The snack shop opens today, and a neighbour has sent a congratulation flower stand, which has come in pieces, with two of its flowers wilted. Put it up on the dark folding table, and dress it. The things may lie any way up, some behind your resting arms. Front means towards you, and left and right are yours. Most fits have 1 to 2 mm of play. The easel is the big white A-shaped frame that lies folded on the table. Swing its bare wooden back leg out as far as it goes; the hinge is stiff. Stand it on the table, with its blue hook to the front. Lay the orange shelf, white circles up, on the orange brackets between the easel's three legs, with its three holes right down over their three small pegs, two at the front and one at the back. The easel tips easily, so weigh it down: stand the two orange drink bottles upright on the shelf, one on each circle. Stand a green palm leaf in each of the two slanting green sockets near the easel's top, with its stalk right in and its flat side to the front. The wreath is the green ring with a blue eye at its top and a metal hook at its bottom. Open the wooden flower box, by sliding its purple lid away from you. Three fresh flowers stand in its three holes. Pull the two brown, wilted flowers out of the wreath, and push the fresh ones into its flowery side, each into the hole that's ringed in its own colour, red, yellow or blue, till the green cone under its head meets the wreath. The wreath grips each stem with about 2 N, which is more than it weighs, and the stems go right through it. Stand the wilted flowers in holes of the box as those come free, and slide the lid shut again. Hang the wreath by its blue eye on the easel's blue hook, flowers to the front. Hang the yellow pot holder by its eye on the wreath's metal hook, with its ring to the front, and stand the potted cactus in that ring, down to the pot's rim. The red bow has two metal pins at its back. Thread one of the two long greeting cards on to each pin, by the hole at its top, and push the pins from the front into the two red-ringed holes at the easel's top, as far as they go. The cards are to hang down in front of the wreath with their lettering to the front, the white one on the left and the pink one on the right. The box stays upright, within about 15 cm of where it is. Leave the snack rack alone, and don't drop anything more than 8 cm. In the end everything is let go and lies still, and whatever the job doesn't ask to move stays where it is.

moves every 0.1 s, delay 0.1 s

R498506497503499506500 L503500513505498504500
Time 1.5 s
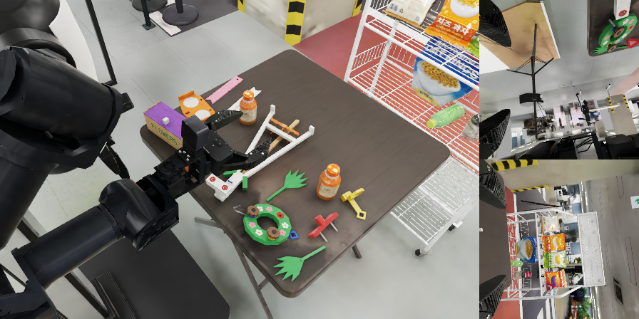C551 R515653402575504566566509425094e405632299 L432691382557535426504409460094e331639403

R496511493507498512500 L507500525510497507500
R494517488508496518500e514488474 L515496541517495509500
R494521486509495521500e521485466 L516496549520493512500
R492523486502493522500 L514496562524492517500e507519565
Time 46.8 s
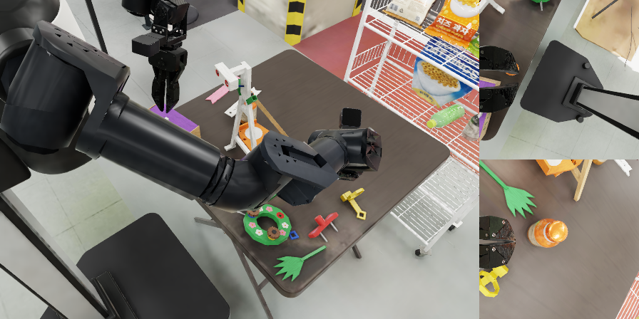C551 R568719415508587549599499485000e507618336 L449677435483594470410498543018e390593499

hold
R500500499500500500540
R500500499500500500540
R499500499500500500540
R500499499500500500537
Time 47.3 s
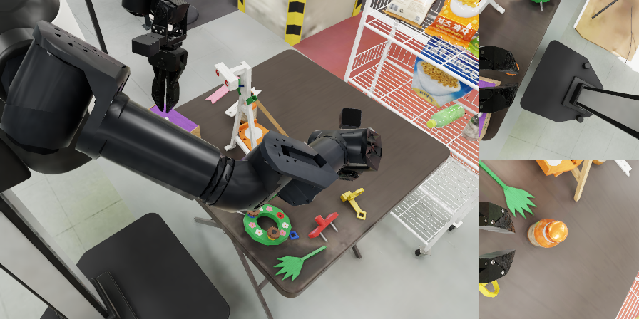C551 R568719415508587549599499485031e507618336 L449677435483594470410498543018e389593499

R500500498500501500525 L507504508499494500540
R500500498500501500515 L514507515499487499540
R500500498500500500506 L522512525498478499537
L526513528497474498520
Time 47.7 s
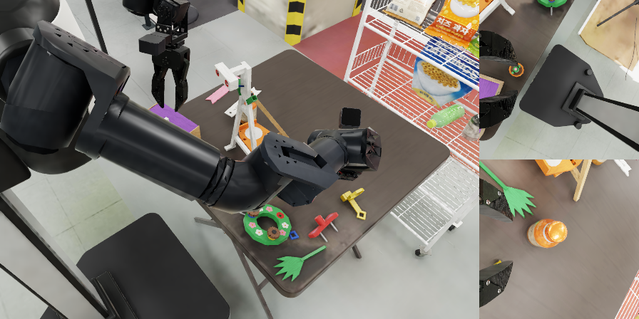C551 R568718415508587549599499485061e507618335 L453679438488594467405499531048e388594499

L528516533498472499508
R501501498 L527515532498473499500
R501501498 L528515531498473498500e491515498
L527515532497473498500e492517497
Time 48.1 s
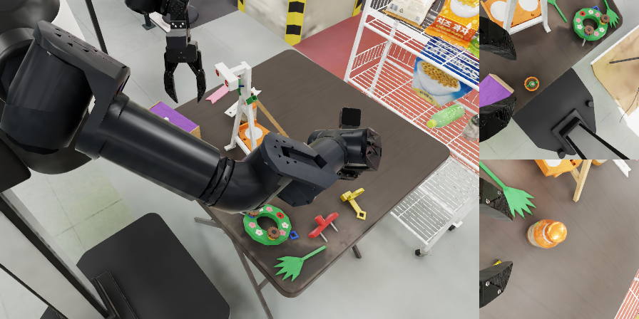C551 R568718415508587549599499485061e507618335 L464686451504593462400502493061e383597499

L527515530497473498500
L528515532497472498500
L528514531497473498500
L528515530497473499500
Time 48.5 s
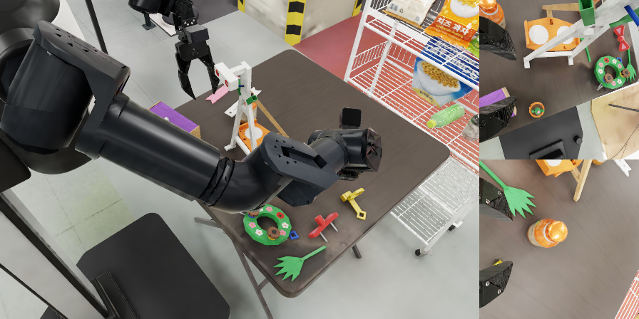C551 R568718415508587549599499485061e507618335 L475692464522591464411504455061e382603497

L528515529497473498500
L528514529497473498500
L527515530497473499500
L529514529497473498500e512525485
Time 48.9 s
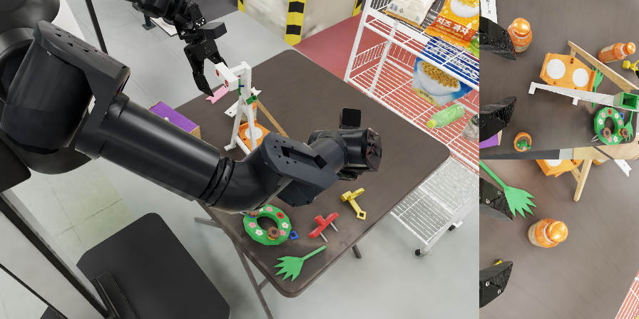C551 R568719415508587549599499485061e507618335 L487698477537589473435503424061e384609494

L527514529497474498500e513526483
L526515528497474498500
L523512525497477498500
L520510519497481498500
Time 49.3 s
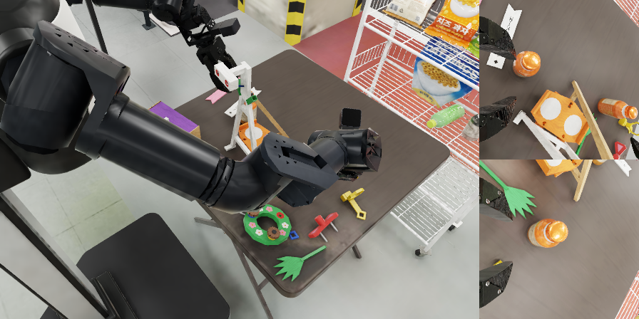C551 R568719415508587549599499485061e507618335 L497704490547587486468502405061e390618489

L514508515498486499500
L511505509498490500500
L506502505499495500500
L503500501
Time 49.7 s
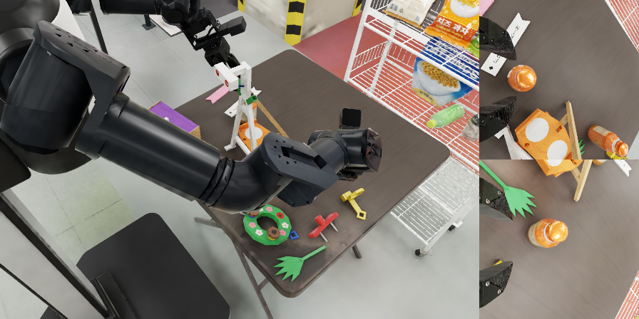C551 R568719415508587549599499485061e507618335 L502707495550587493485500401061e394621485

hold
hold
L505506499500498499500
L509512498
L509517496500498500500
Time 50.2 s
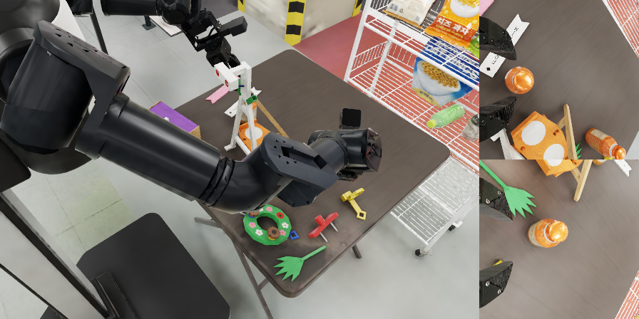C551 R568719415508587549599499485061e507618335 L504708496551586494487501401061e396622483

L508516498500497501500
L506513498
L506509498
L504508499
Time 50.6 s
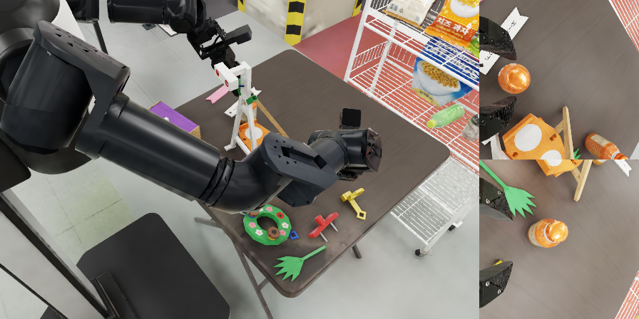C551 R568719415508587549599499485061e507618335 L507714495550586495490500400061e400624480

L504507499
L504506500
L505505499
L505505499
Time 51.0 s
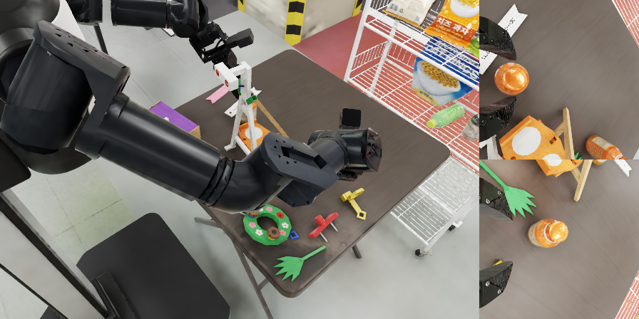C551 R568719415508587549599499485061e507618335 L508717495550586495490500400061e403624478

L504506499
L503504500500499500460
L502502500500499500460
L501500499500500500460
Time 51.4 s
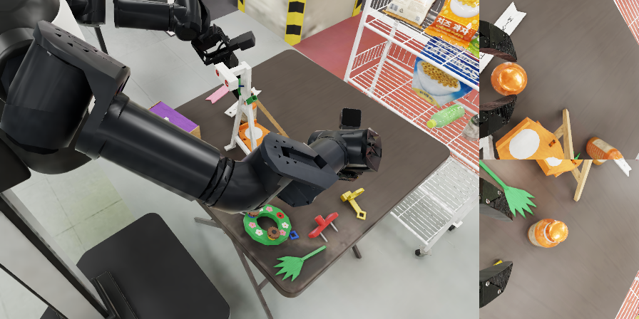C551 R568719415508587549599499485061e507618335 L510719495550586496491500400047e405624477

L500500499500500500462
L500500499500500500464
L500500499500500500464
L500485499500501500464
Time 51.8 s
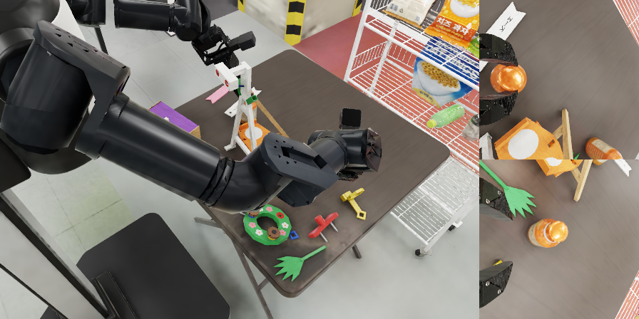C551 R568719415508587549599499485061e507618335 L510719495550586496491501400038e405624477

L500471498
L504460492500512498490
L506457484500523497490
L501464482501528499490
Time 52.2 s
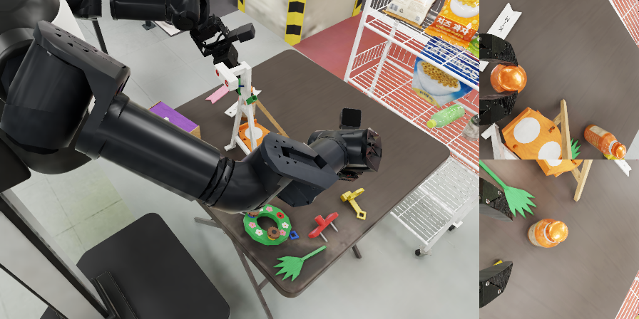C551 R568719415508587549599499485061e507618335 L509709491549586489480499402038e402621481

L499469481502529500490
L497475481502530499490
L496479482501530499490
L492487485501529500490
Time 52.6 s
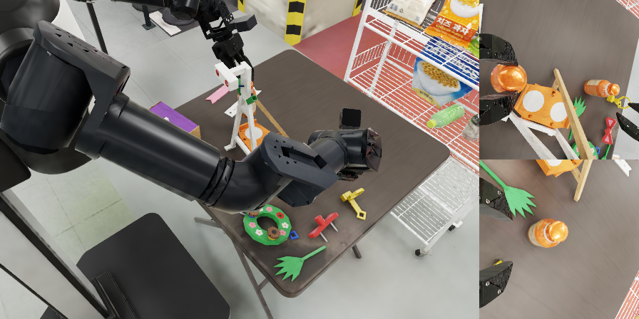C551 R568719415508587549599499485061e507618335 L507698482541586469441500420038e402613486

L492490488502528500490
L499493481501522500490
L506496477500516500490
L510499477500508499490e513505489
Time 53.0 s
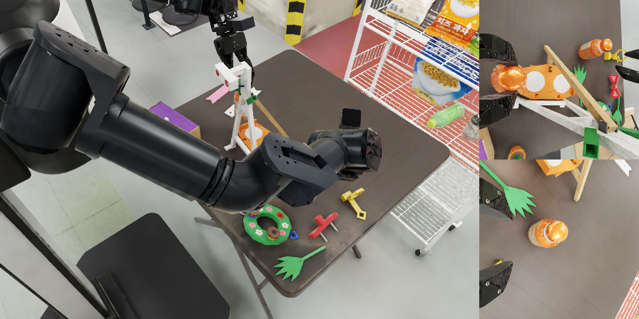C551 R568719415508587549599499485061e507618335 L505695475527586458416500445038e406609486

L511500482e509506491
L507499490
L505497494
L503497499
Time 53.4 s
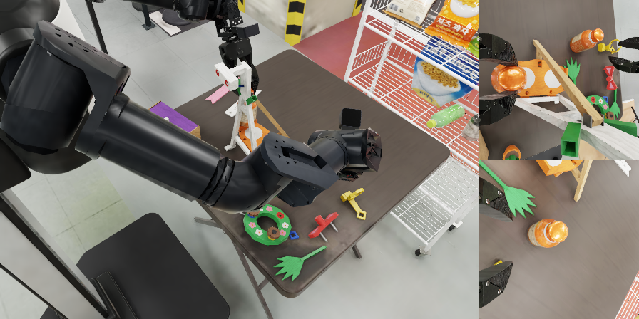C551 R568719415508587549599499485061e507618335 L507696469526587457414500449038e410611483

L503497499
L503497499
L502497499
L502497499
L502497499
L502497500
L502497500
L502498500
L502498500
L502498500
L502498500
L502498500
L502498500
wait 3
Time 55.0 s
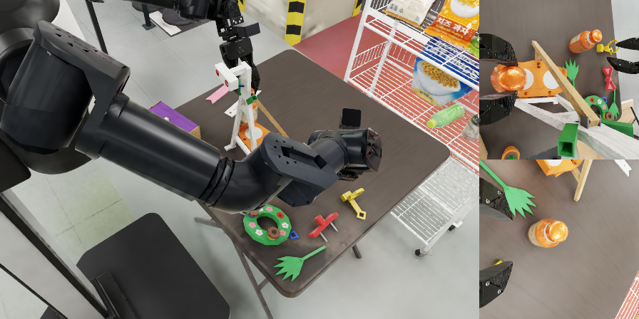C551 R568719415508587549599499485061e507618335 L508695469526586457414501449038e410611483

hold
L501500499
L501500499
L504500494
L506500490
L508500486
L508501486
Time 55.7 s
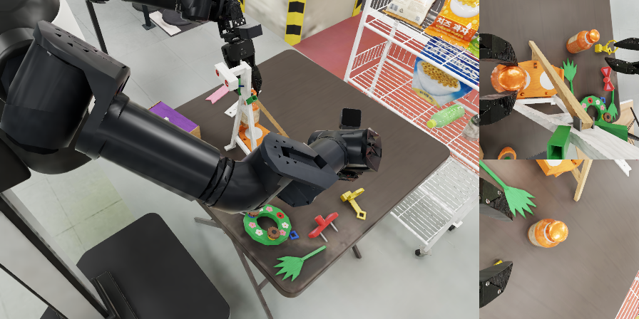C551 R568719415508587549599499485061e507618335 L510695466526586457414501449038e412611482

L508501485
L508502486
L504509492
L501515496
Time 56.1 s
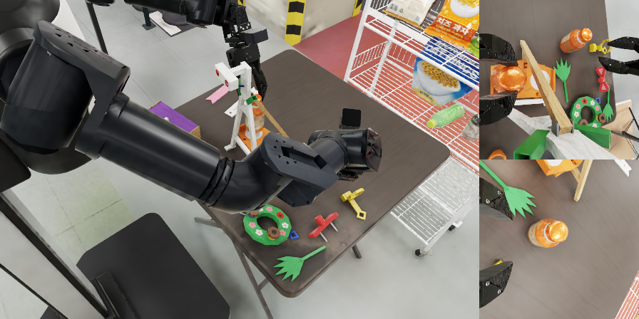C551 R568719415508587549599499485061e507618335 L513695461527586457414501449038e414611479

L497519500
L497517500
L498510500
L499505500
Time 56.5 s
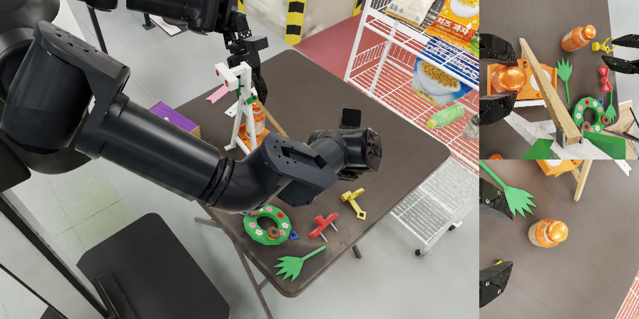C551 R568719415508587549599499485061e507618335 L513701460527586457414501449038e416613477

L499502499
L499502499
L498502500
L498502500
L499502499
L499502499
L498502500
L498502500
L498502500
L499502499
L499502499
L498502500
L498502500
L499502499
L498502500
L498502500
L498502500
L498502500
L498502500
L499502500
L499502500
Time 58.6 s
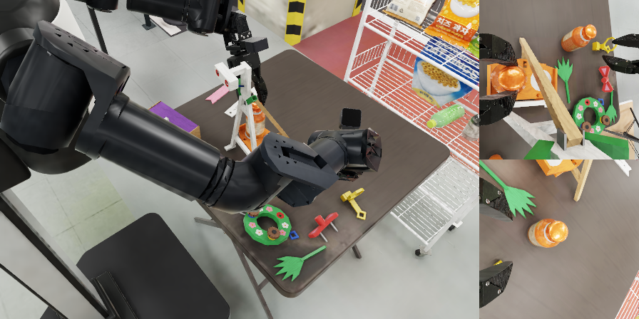C551 R568719415508587549599499485061e507618335 L514701460527586457414501449038e416614476

L499502500
L499502500
L499501500500500501520
L499501500500500501520
L498501501500500500518
L499499501500500500510
R496492511504506499500 L497491505
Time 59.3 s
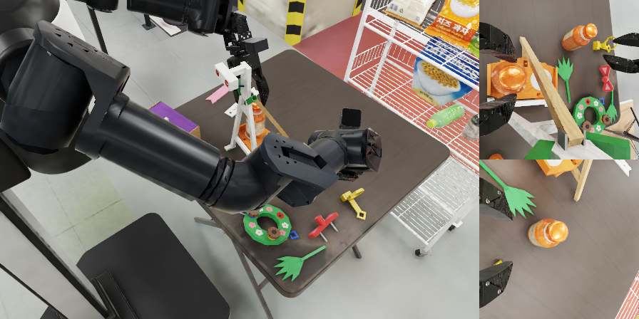C551 R568719415508587549599499485061e507618334 L513701460526586457414500449054e416613477

R493483521507513498500 L495483508
R487478530510514498500 L492474512
R486476533511514498500 L489470512
R489482523508511499500 L488470510
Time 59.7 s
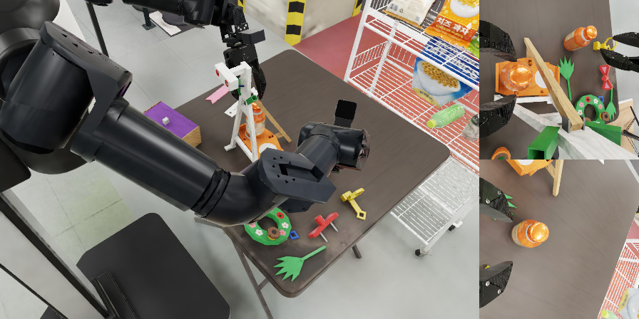C551 R566712423521581555594498467061e505619329 L510695463525587457414500449056e412611481

R492487517506507499500 L488472509
R497493509503504499500 L491479506
R497498504 L494484505
R498499502 L497492501
